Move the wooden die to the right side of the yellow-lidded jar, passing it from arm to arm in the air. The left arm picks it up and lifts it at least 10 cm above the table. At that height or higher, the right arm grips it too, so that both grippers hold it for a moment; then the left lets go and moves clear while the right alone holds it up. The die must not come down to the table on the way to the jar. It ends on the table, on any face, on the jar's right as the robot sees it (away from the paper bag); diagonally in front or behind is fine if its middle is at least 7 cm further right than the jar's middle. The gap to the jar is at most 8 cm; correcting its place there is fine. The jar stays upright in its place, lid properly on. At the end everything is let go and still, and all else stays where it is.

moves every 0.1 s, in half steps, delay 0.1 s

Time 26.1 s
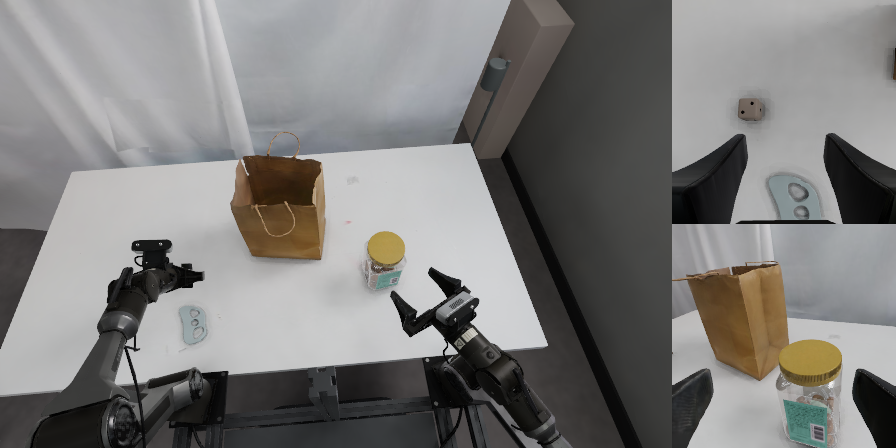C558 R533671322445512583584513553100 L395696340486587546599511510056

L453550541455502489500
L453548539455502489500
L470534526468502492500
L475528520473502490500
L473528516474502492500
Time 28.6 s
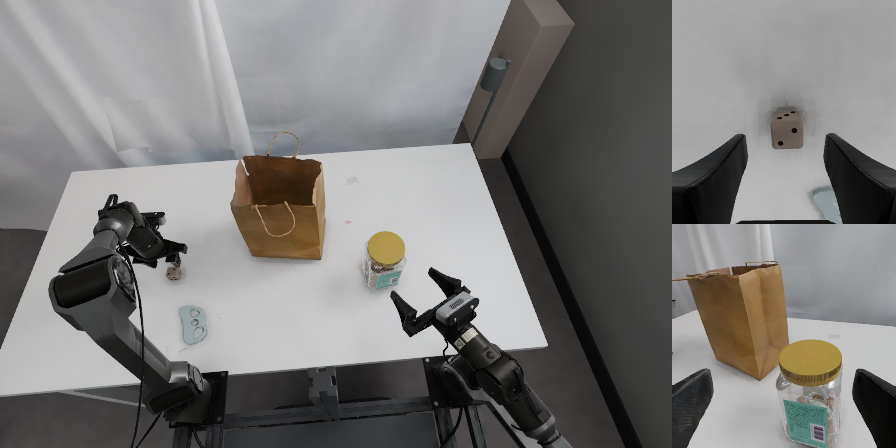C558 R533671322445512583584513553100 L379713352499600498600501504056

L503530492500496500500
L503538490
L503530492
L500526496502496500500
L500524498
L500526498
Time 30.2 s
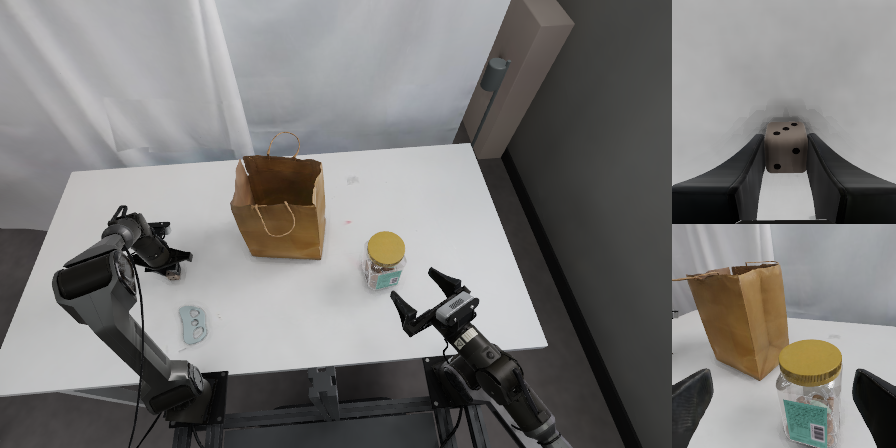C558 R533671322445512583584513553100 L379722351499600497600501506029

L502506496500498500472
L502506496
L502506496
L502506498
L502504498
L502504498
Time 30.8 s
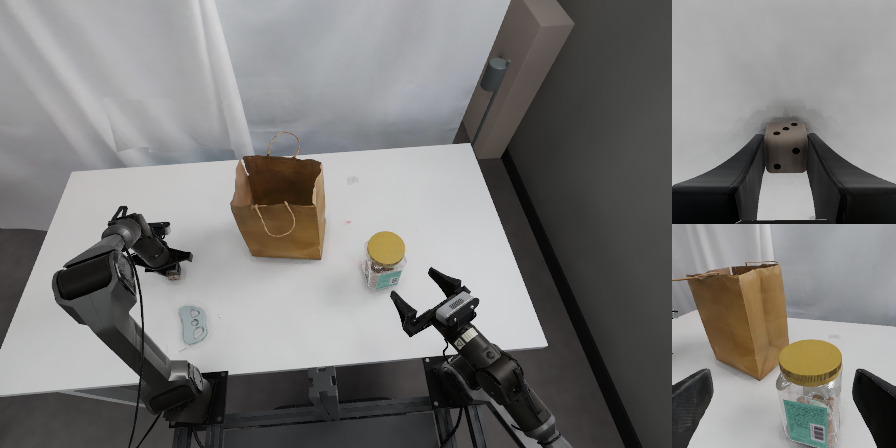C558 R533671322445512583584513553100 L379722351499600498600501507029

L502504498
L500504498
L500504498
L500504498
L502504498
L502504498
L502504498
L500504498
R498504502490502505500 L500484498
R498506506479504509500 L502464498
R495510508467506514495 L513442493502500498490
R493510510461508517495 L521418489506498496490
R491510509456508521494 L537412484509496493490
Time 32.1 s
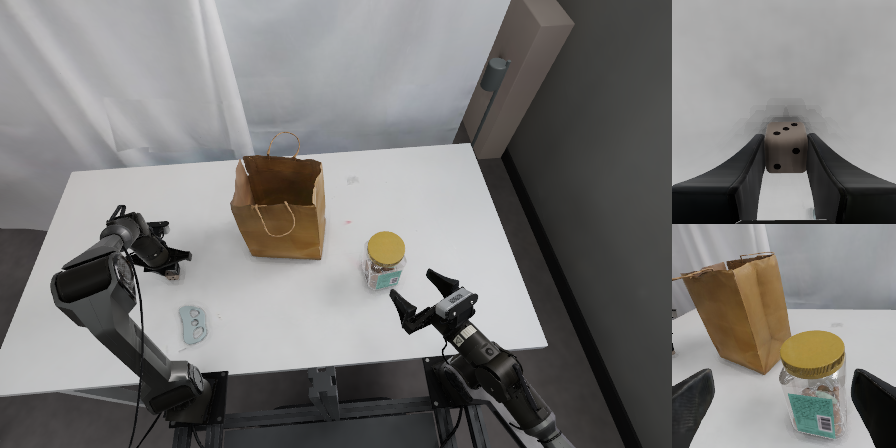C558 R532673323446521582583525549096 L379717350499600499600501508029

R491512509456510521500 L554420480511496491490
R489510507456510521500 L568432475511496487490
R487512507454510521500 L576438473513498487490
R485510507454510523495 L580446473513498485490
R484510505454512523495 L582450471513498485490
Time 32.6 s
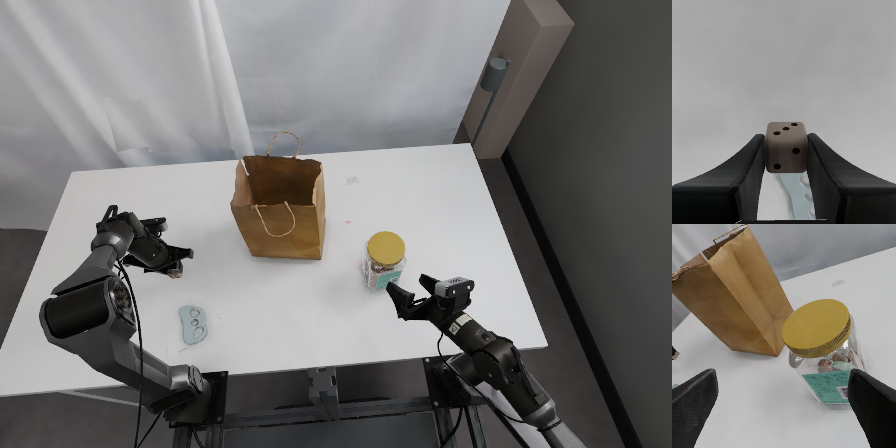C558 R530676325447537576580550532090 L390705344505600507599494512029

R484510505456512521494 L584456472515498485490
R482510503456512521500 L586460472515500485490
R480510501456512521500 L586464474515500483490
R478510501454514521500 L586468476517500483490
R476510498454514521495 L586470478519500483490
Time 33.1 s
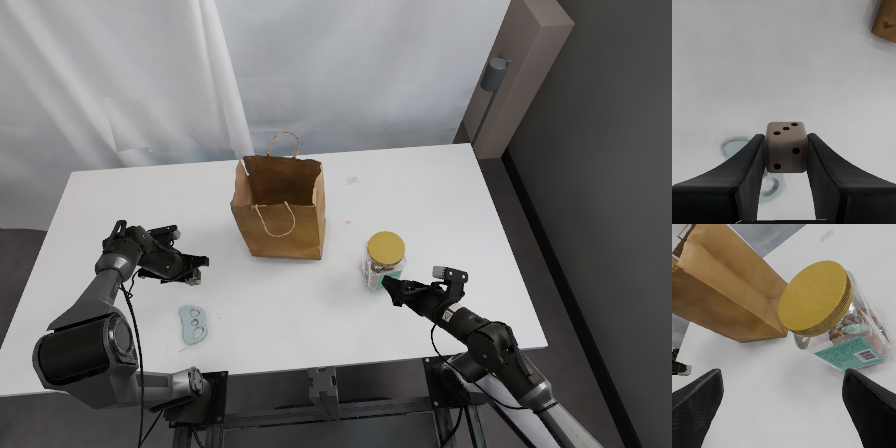C558 R527679326446551567573568506085 L406700337515598514598484513029

R474510498457514519495 L586472480519502483490
R472510496457514517495 L586474480517502483490
R472510496457512515500 L588474480517502481490
R472510494457514515495 L588476480517502481490
R468508492457512517500 L588476480517504479490
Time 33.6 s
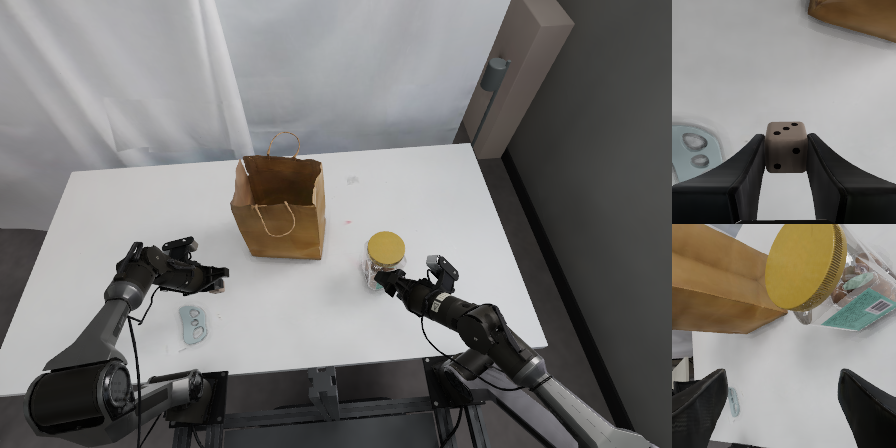C558 R522682325445563555562575478077 L423698330525594522595472511029

R467508490457516519500 L586476478515504479490
R465506488457514517500 L586476478516504477490
R465506488455516517495 L588476478514506477490
R463506487455514517495 L588474478514506477490
R461506483455514517494 L588472480512508475490
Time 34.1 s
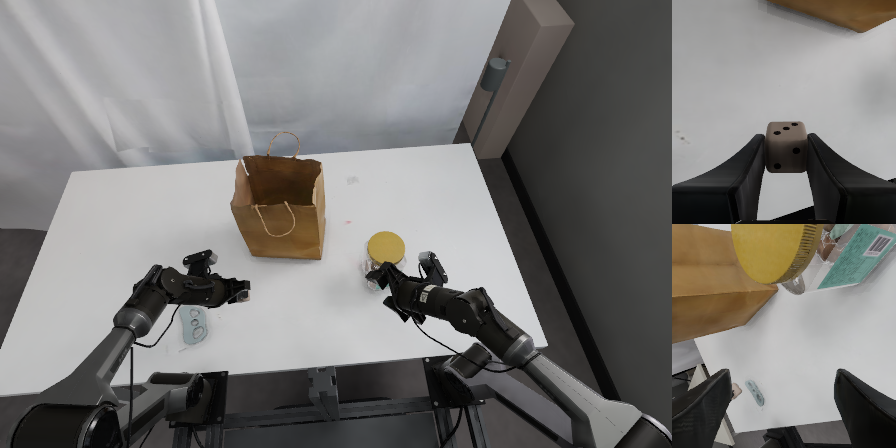C558 R516684323442570542548571449071 L439697324538588528591459506029

R461504481455514517500 L588470480510508475490
R459502481455516515500 L590468480508510474490
R459502481455516515500 L590466480506510474490
R459502479453516515495 L589464482504510476490
R459502479453516515495 L591464482502510476490
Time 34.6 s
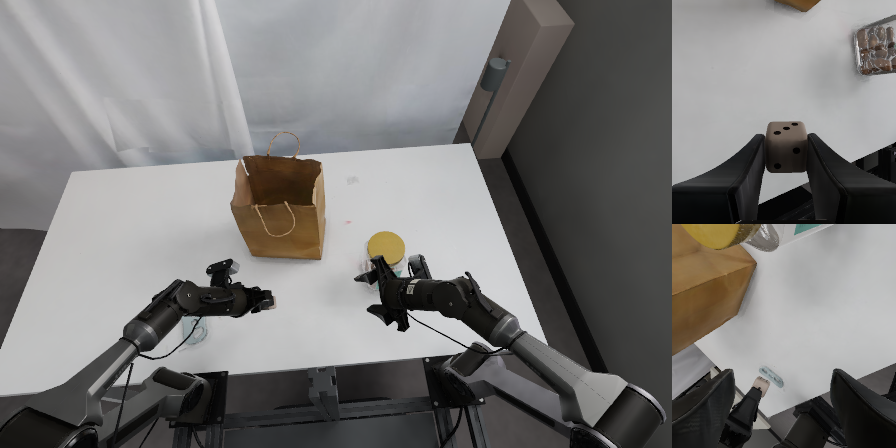C558 R508685319438573527533556424065 L456695319552581527584447500029

R457500477453516515494 L591464484499510478490
R457498477455518515500 L591464488497510478490
R469498484467512510500 L566466498501508484490
R473498484471510508500 L562466502501506486490
R475496484474508506500 L562468500501506486490
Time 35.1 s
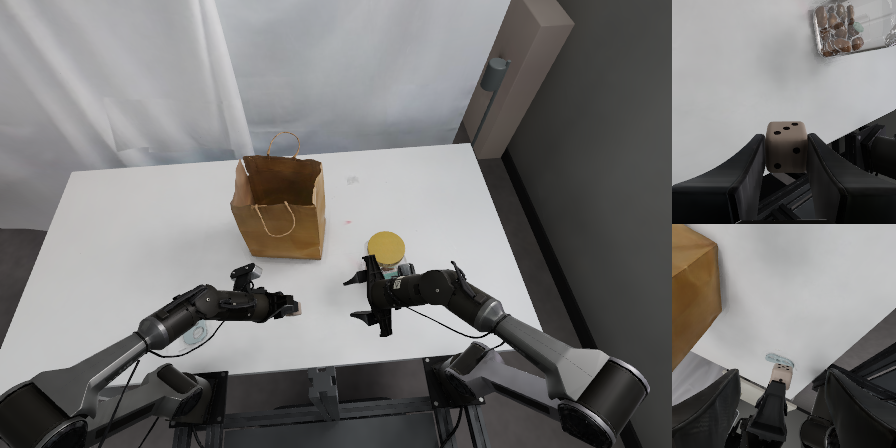C558 R501685316434574515520537409060 L469693315560577522579439498029

R475496484472508506500 L564470500501506486490
R481498487478508506500 L552470502501506488490
R483498489480506505495 L546472503501506490490
R485498489484504505495 L542472503503506490490
R485500489484504503500 L540474503503506492490
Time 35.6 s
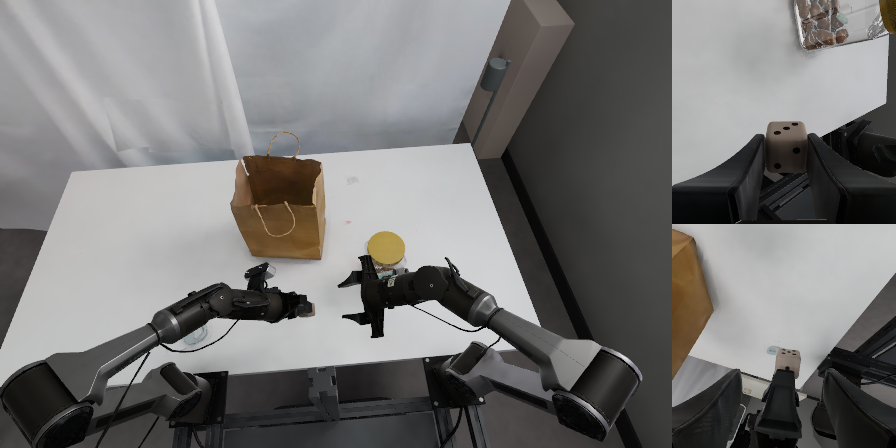C558 R498685314432572510513525404056 L477692314563575518577436498029

R487498489486504503500 L538474503503504492490
R487498491486504503500 L536472504503504492490
R487498491486502503500 L536472504503504490490
R487498491486502503500 L536474502503504490490
R489498491490502503500 L532474502503506492490
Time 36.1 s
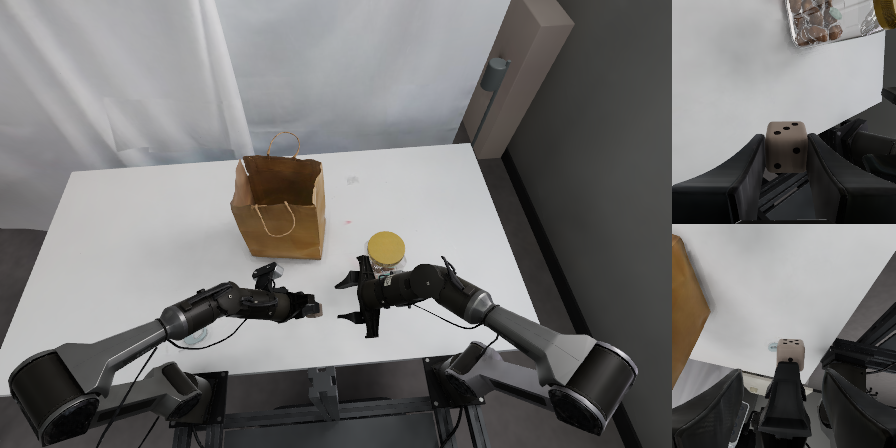C558 R496685314430571508509519402056 L481692314564575517576435499029

R493498491492500501500 L526474504505506492490
R494500494494500500500 L522474503505504492490
R496500494 L520474501504506494490
R496500496 L518474503504506494490
R498500496 L518474503504504494490
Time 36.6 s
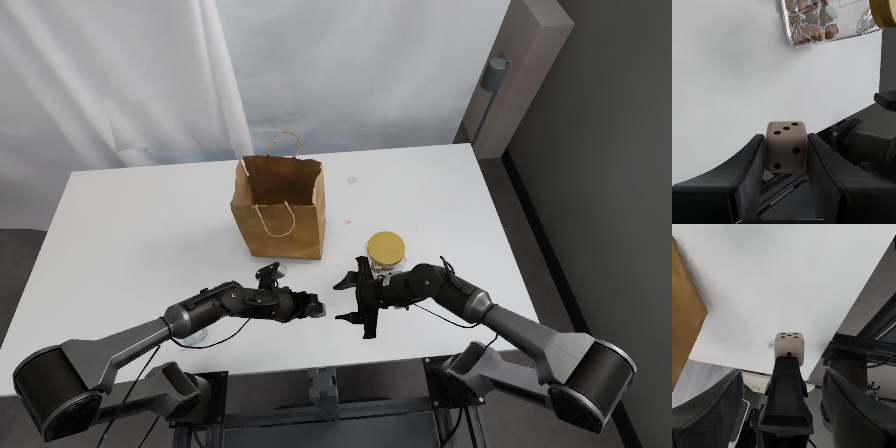C558 R495685313430571507507517402056 L483691315565574517575434498029

L512482499504504496490
L508490497
L504494498
L502494498
L500496498
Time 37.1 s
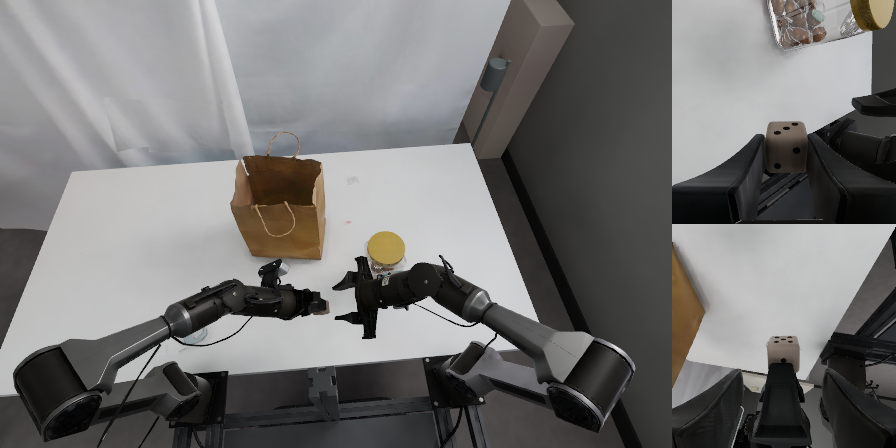C558 R495685313430571506508515401056 L484689315567572517574433496029

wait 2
R486516501
R476528502
R472532504
R481524509
R485522507
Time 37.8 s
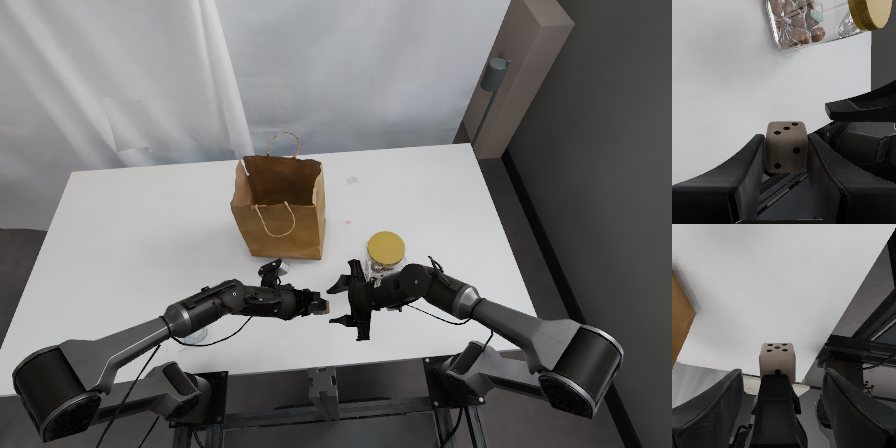C558 R491688312430572503510514401056 L484689315567572518574433496029

R486522505
R486522505
R490520505
R492520505
R492520503
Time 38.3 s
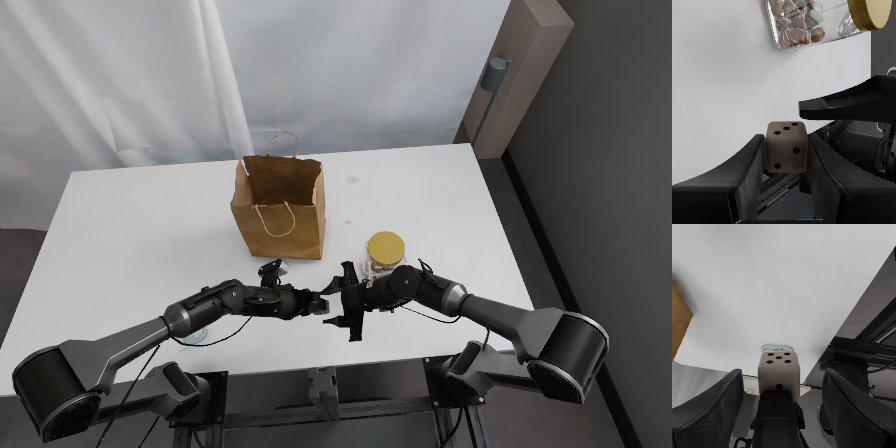C558 R487691312430572504510514402056 L484689315567572518574433496029

R492518503
R496514504
R498512504
R502510504502502500460
R504508504502502500460
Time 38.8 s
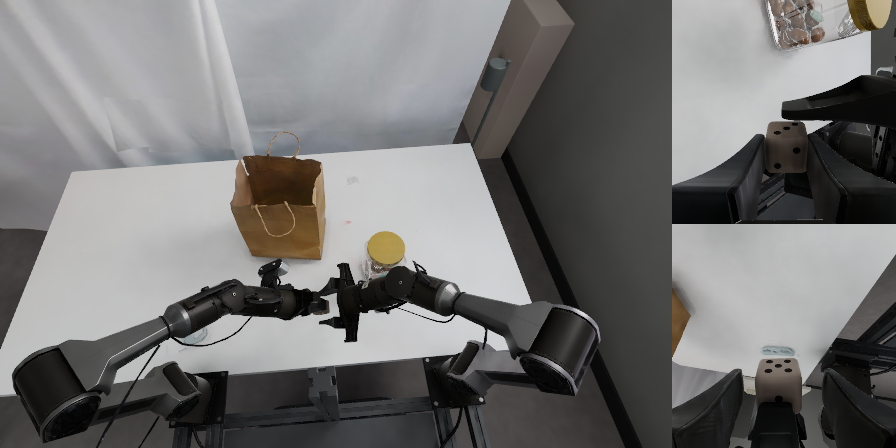C558 R486693312430571504510514402041 L484689315567572518574433496029

R504508504500502500460
R506508502500502500471
R504508500500502498471
R504506500500502498471
R504506500
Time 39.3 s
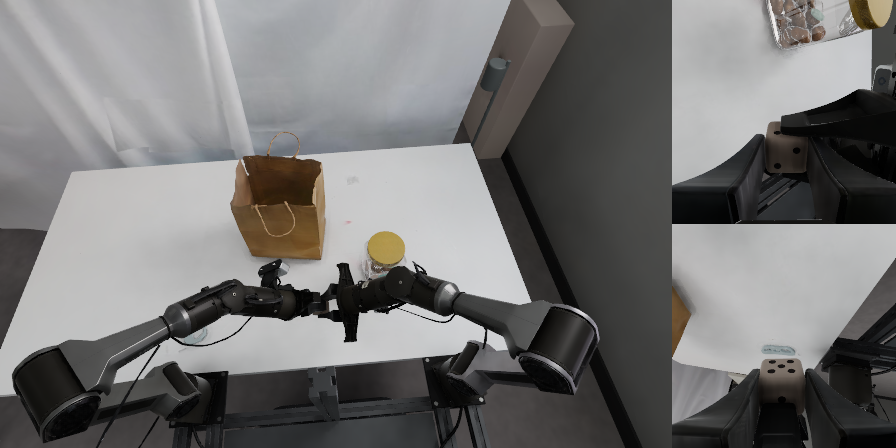C558 R485693313430571504510515402029 L484689315567573517574433496029

R506506502
R506506502
R504506502
R504504500
R504504500
R504504500
R502504500
R502504500
R502504500
R502504500
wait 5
L502500500500500500522
L502500500500500500522
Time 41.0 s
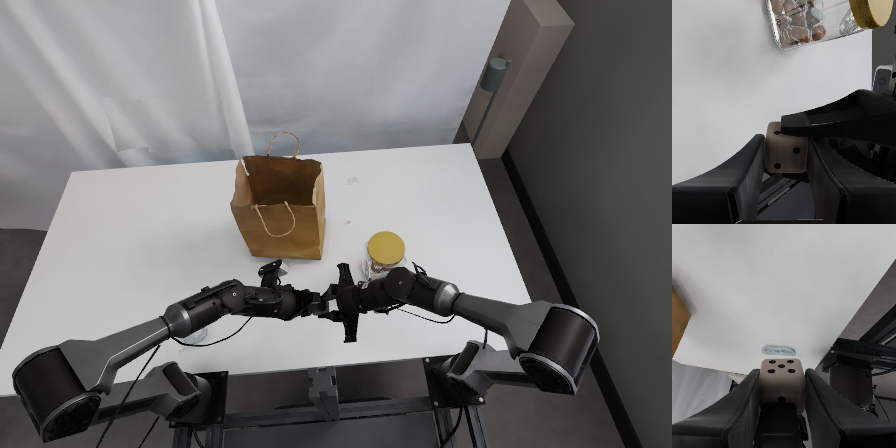C558 R486694313430571504509515402029 L484689315567573517574433496032

L500500500500500500518
R490482501504496506490
R488476503504496506490
R488478503504496506490
R488480503504498506490
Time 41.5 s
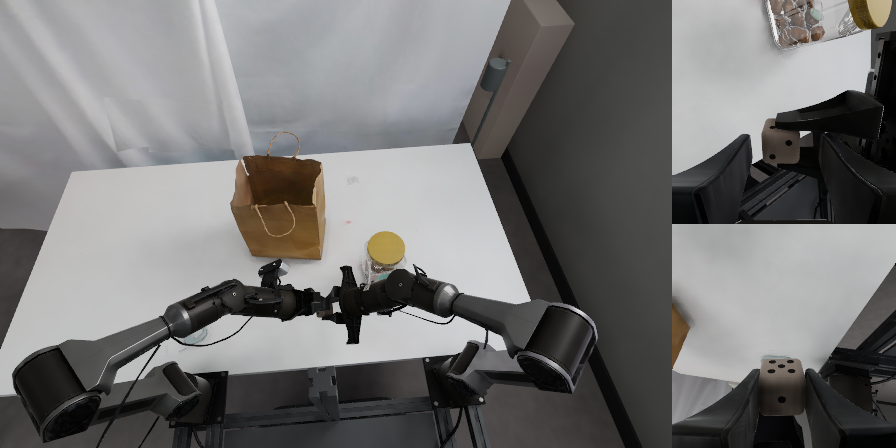C558 R487696313432573505508514401029 L484689315567572517574433496050

R492486501 L484486495
R496490500 L468470492
R498494498 L453456487
R498496498 L443452486
R516498499496498498490 L441448486
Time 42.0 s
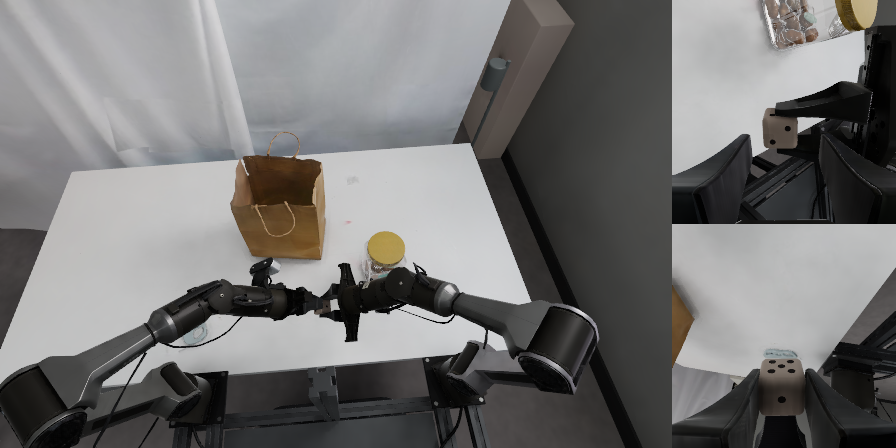C558 R486694313430572505508516402029 L479682313568571518573432495050

R534500498494496496490 L439448484
R558500502491498491490 L447456486
R576504501491498487490 L455464489
R588510500491502483490 L470482492
R592514498491502481490 L484494495
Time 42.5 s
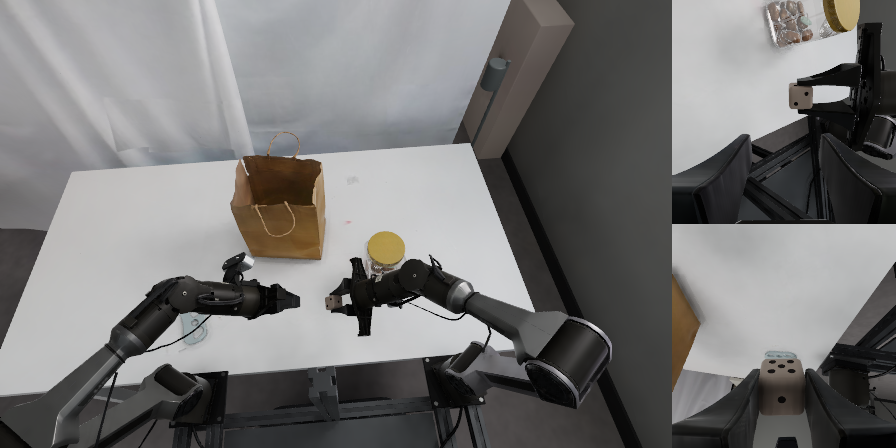C558 R496692316432574503509513401029 L469672310568572517573432495050

R594518500491506479490 L492502499
R594518502494508478490 L496502502
R594520502494510476490 L496502502
R594520504494512476490 L496502502
R592522506494514474490
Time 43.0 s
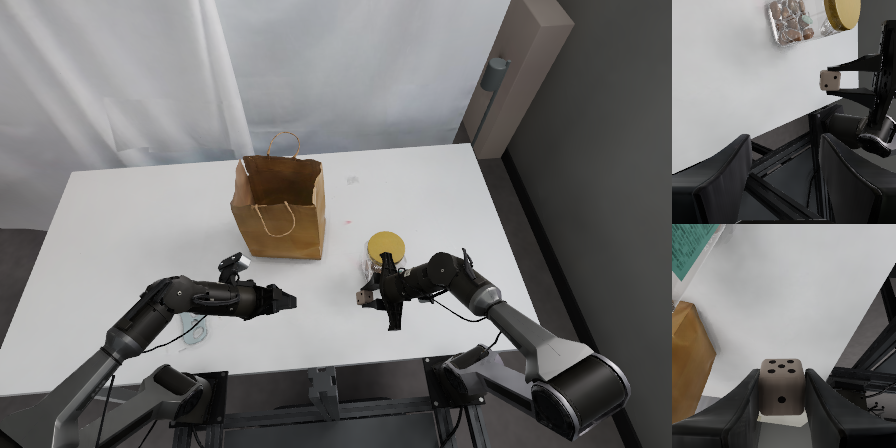C558 R514692318442582506504511401029 L468672310567572516574432495050

R592522508496514474490
R589522512496514472490
R589522516496514472490
R587520524496512470490
R586520530496510468490
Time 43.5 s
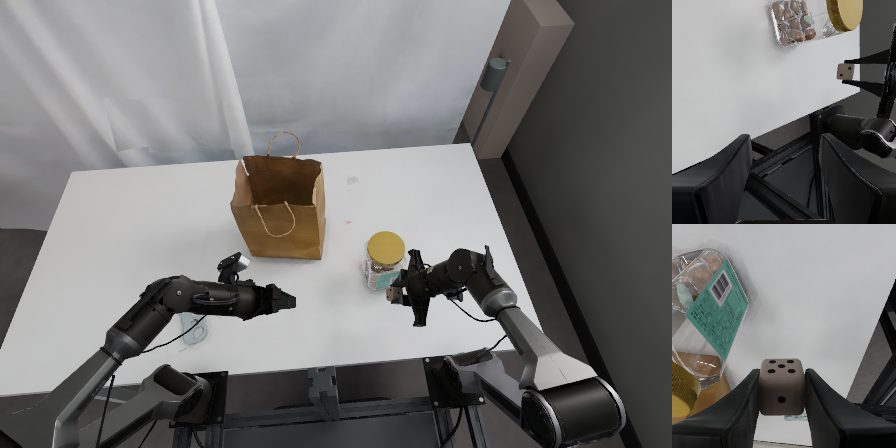C558 R532695322458590511496510401029 L468672310567572517574433496050

R582524534492508465490
R580530537490506465490
R573536543488502465490
R569542547488498465490
R561548552488494467490
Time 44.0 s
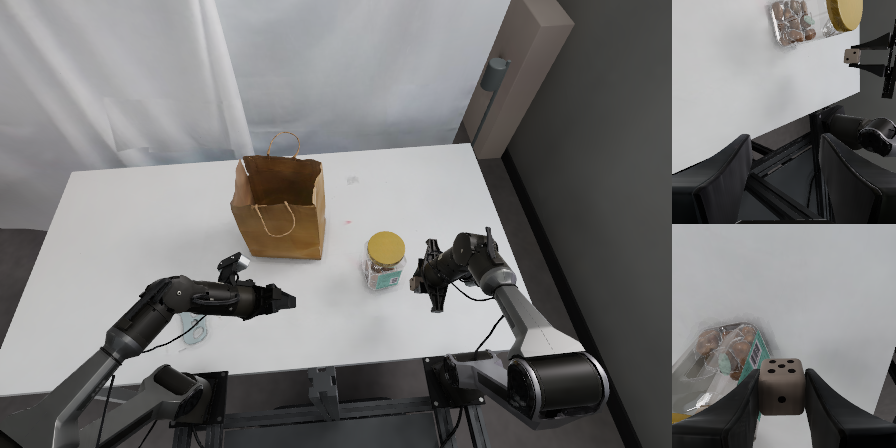C558 R547700330479598506497506400029 L468672310567572517574433496050

R552556554488492469490
R541564553490490471490
R533568548492488475490
R522550534495492482490
R513548521497492488490
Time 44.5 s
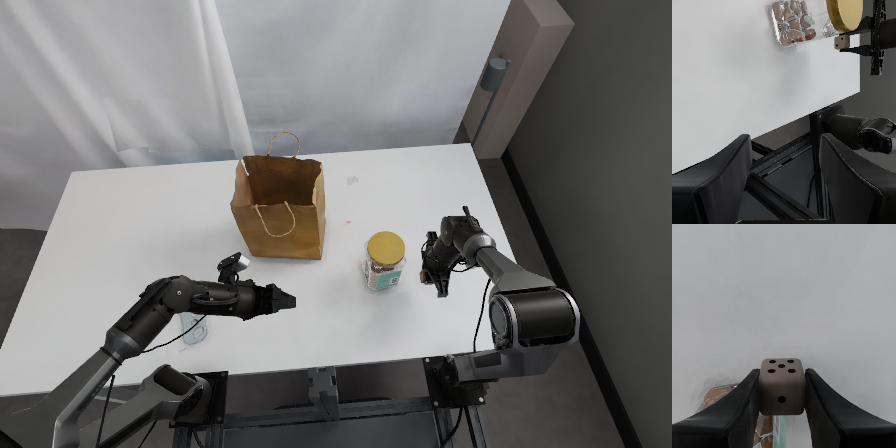C558 R554711340496600498504498400029 L468672310567572517574433496050

R507546513499494492490
R505548510499494492490
R506544506498494494490
R506542498496496494490
R507536492496498496490
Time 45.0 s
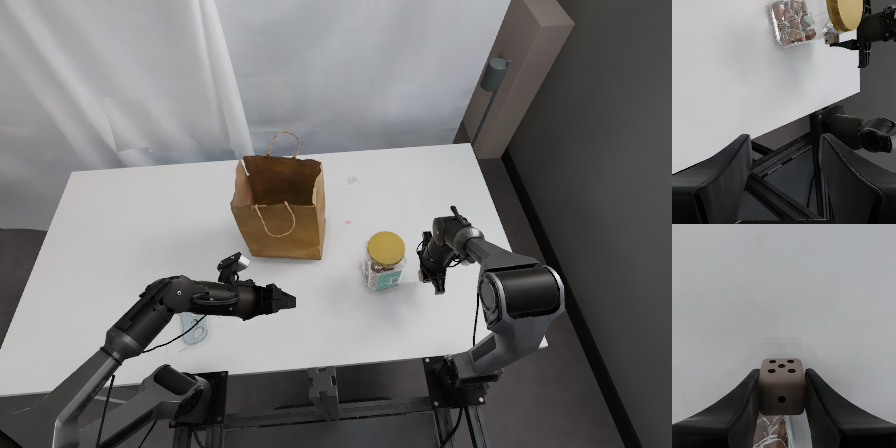C558 R555718343499600498506498400029 L468672310567572517574433496050

R505534490
R505530490
R505530490
R505530490
R505526488
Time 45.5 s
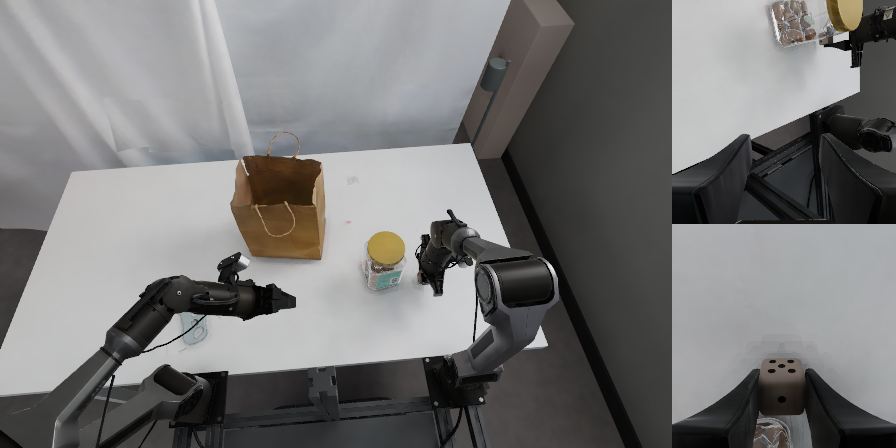C558 R555722343499600498507498400029 L468672310567572517574433496050

R505520488
R505514488
R505512488
R505512488
R503510490
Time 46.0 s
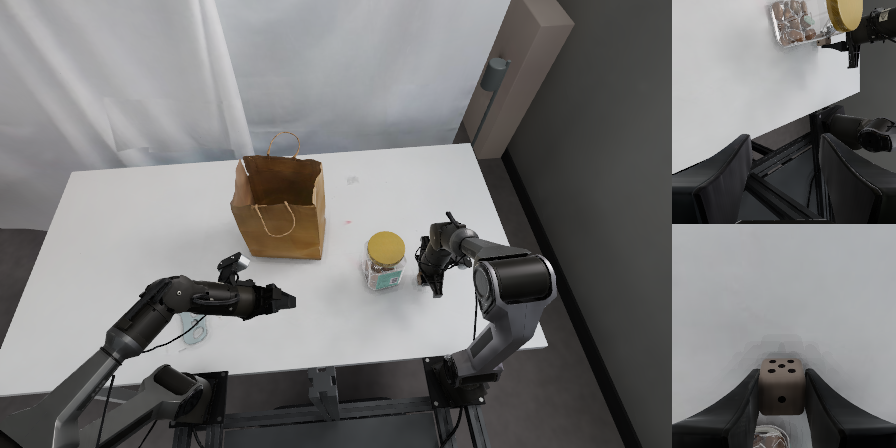C558 R555723342500600497507497400029 L468672310567572517574433496050

R502506494
hold
hold
hold
R500500500500500500521
R500500500500500500521
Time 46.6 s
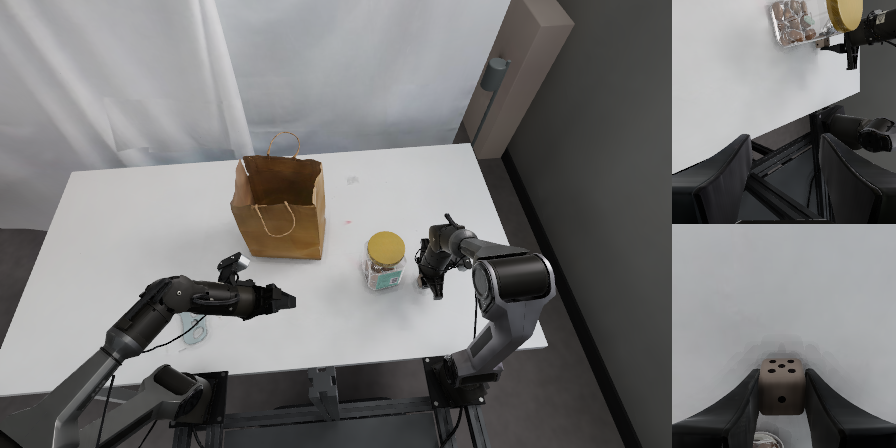C558 R556724342501600497507496400032 L468672310567572517574433496050

R500500500500500500517
hold
hold
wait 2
R500474500
R502448500
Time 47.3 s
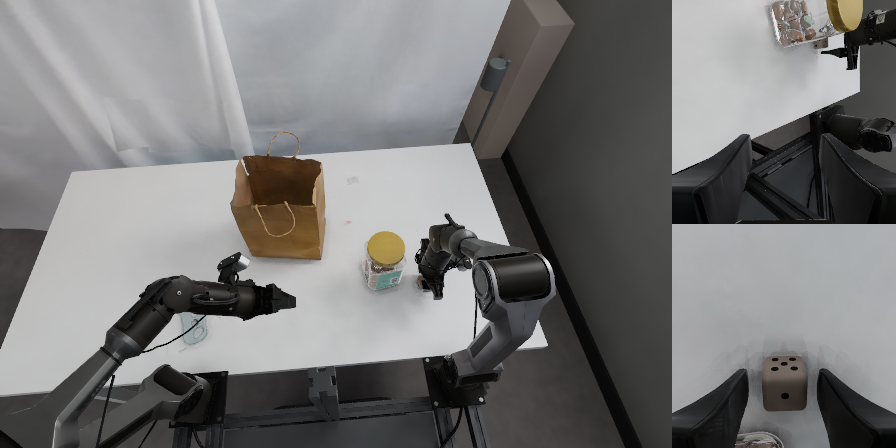C558 R556724342501600497507497400049 L468672310567572517574433496050

R506418500
R510398501
R514400499
R518408495
R514440495
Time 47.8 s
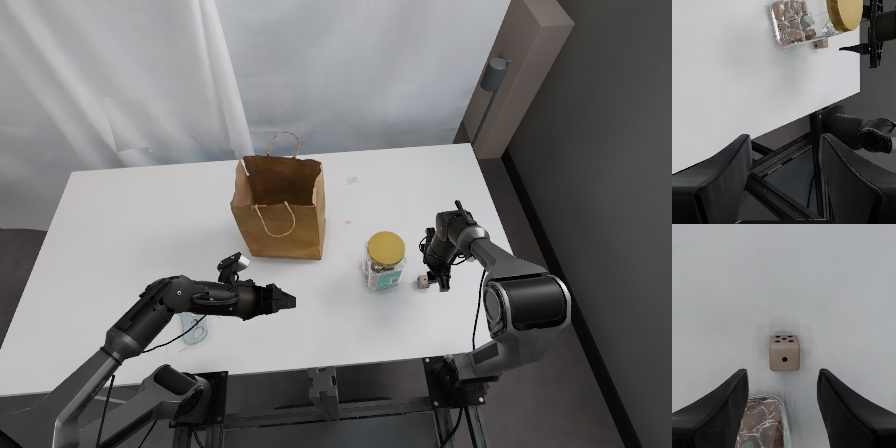C558 R557707342501600497507497400049 L468672310567572517574433496050

R508466497
R504484498
R504488502
R502490502
R500494502
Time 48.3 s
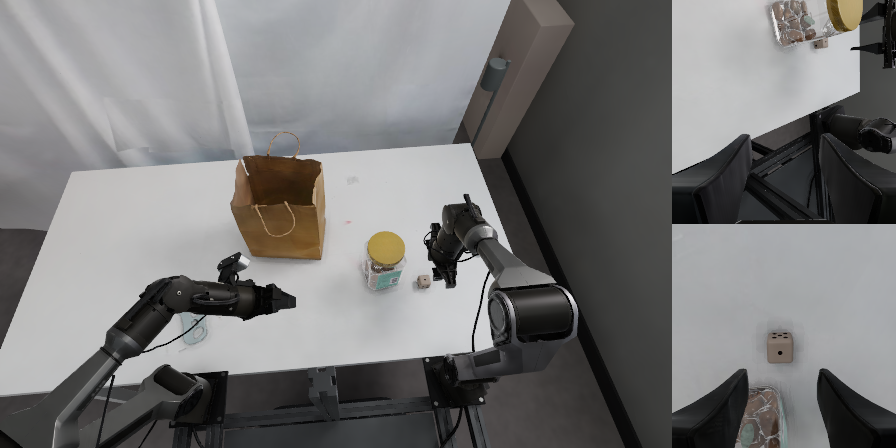C558 R558704341501600497507497400049 L468672310567572517574433496050

hold
hold
hold
hold
hold
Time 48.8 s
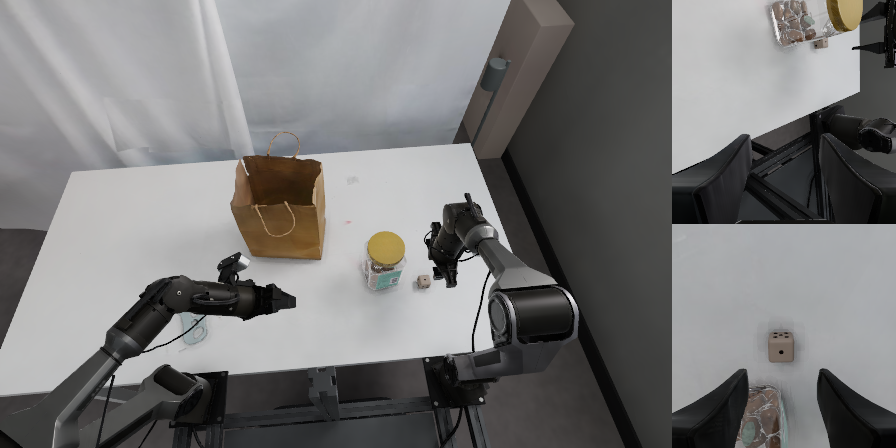C558 R558703341501600497507497400049 L468672310567572517574433496050

hold
hold
hold
hold
hold
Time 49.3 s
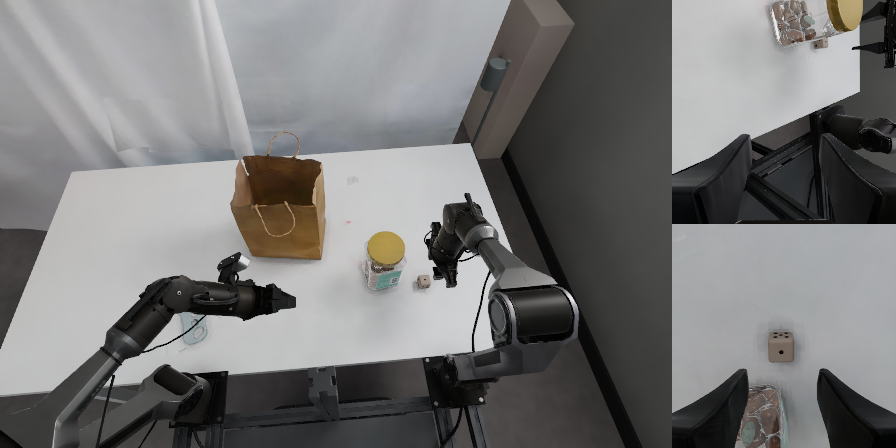C558 R558703342501600497507497400049 L468672310567572517574433496050

hold
hold
hold
hold
hold
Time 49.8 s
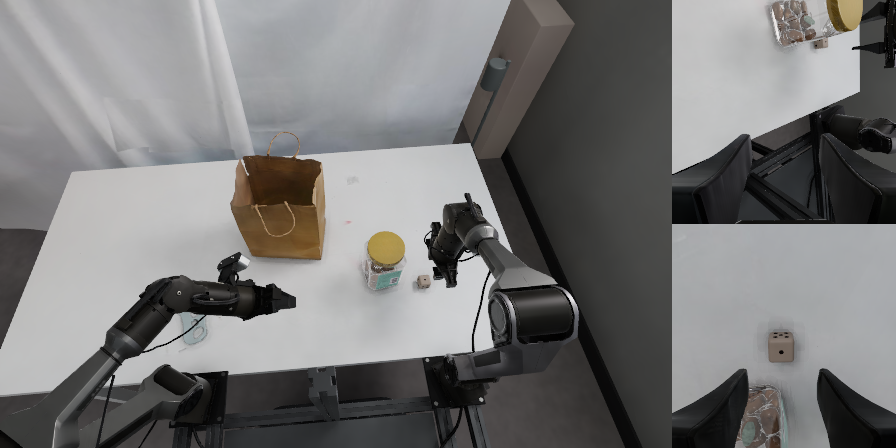C558 R558703342501600497507497400049 L468672310567572517574433496050

done
